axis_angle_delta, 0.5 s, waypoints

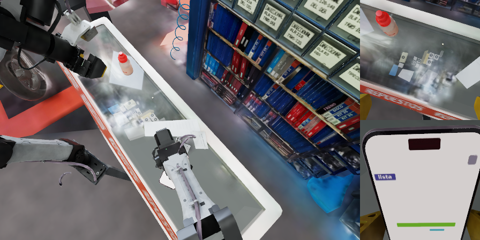R 186 -17 12, -1 0 -100, 19 -98 0, 75. L 274 349 309, 48 -2 -88, -1 -100 2, 94. Camera 120 -89 724, 33 22 -92, 56 -83 0

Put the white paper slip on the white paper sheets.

right position: 0.5 0.2 6.3; rotation: 0.72 -0.51 -0.47 3.8; gripper: 5.8
left position: 0.5 -5.8 -2.7; rotation: -0.18 0.58 0.79 6.9
